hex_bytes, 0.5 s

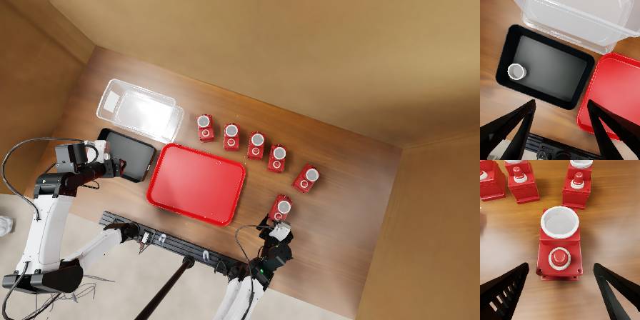R 157 890 -170, 33 69 65, 89 0 -46, 93. L -495 775 69, 0 95 30, 100 -1 1, 76. Camera 944, 0 99 11, 100 0 0

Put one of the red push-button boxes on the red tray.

73E7FA8BE8037F48030008008008008008008002E3
